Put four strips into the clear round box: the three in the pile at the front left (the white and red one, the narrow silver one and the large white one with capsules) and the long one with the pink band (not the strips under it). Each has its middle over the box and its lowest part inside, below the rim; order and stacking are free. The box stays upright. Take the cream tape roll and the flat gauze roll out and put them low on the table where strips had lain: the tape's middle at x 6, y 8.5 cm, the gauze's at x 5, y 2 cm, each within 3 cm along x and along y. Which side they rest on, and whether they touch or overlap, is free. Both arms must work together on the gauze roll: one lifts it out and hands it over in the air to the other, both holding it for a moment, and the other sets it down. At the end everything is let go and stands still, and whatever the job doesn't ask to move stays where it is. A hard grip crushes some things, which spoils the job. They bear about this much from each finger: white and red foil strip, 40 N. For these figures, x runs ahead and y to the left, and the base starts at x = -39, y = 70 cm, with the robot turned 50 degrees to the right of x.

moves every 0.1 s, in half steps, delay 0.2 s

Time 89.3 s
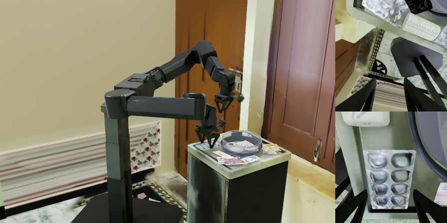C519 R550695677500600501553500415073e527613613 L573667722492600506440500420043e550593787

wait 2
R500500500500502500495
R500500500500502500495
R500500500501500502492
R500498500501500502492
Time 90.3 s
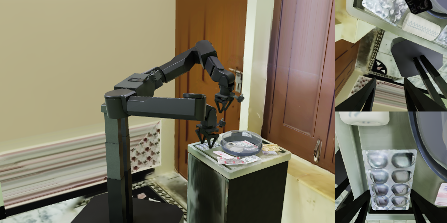C519 R550696677500600500553500415063e528614613 L573667722492600506440500420043e550593787

R500498500500500500506
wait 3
R487484500 L500500500501500502513
R474470497 L500500500501500502513
R477444499 L502500499500500500508
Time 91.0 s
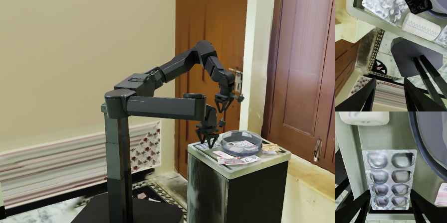C519 R550696677500600500553500415063e527613612 L573667722492600506440500420045e550593787

R490422501501500498500
R506416500502504493500
R511428482503512495500
R516438462503520495500
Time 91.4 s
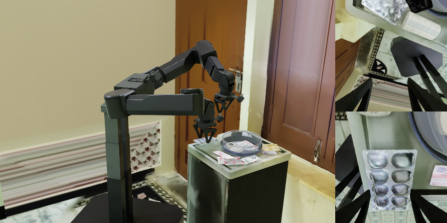C519 R547686676499600499551500414063e525607611 L572667722492599506440500420054e550593787

R522446456502524493500
R527462450502522493500
R531480441503518495500
R535490429501520498500
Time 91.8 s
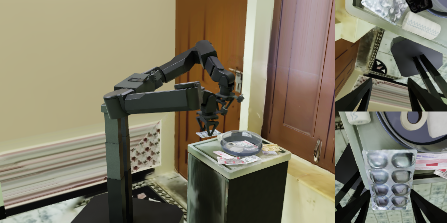C519 R549676670501600500541499409063e519601606 L572667722492599506440500420054e550593787

R543490425501524496500
R543492425498522494500
R538492431498520494500
R537492429501522496500 L503506476501498502500
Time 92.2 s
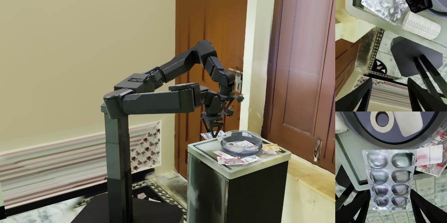C519 R554674659503600501531500405063e513601599 L572667722492599506440500420054e550593786

R539492428501522496500 L507512452501496504500
R531494443499516496500 L503512453
R526494453499514496500 L501516446500500508500
R522494456499512496500 L505516438500494508500
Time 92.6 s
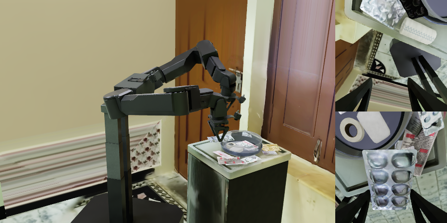C519 R560673647505600501519500402063e509602593 L574668718491599507441500419054e552593782

R526492448499514496500 L508520422500496508500e539530428
R526492448499514498500 L503522420501498510500e537534427
R525492451501514496500 L508522421498494509500
R525494451501514496500 L508518422500494508500
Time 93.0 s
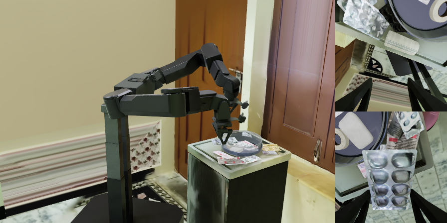C519 R563673640505600501513500401063e506602591 L575670706486599507443498418054e557595770

R522494454499514496500e488490495 L506516421500496508500
R522496456499514496500e491488498 L506518423500496508500
R520494461499512498500 L506520427500494508500
R516494468499510498500 L502516451500496506500e512532457
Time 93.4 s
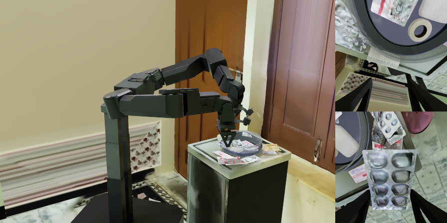C519 R567672632507600501505500400063e504602589 L577673690481598507446496416054e561600755

R510496472499508498500 L501512460500498506500e511530467
R510496476499506498500 L499514463498496507500
R509496474499506498500 L501514460500496506500
R510496476499506498500 L496512464
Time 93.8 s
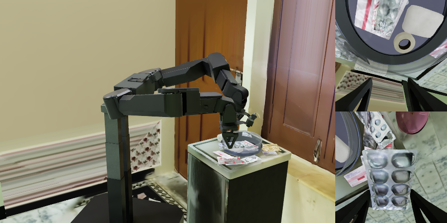C519 R569672629508600500502500400063e504601589 L578675683478597508448495414054e563603747

R508496479499506498500 L498510471
R507496481499506498500 L495510476
R508496483 L493510477498500507500
R507498481 L493510477498500507500
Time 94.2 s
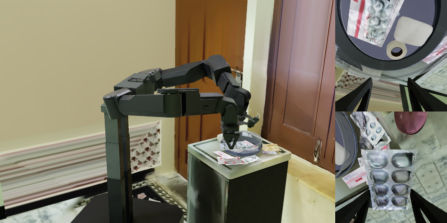C519 R570672627508600501500501400063e503601589 L579676677477597508450495413054e563605741

R507498481 L496512478
R505498482500506500500 L494510481
R504498484 L492508486
R504498486 L491508490
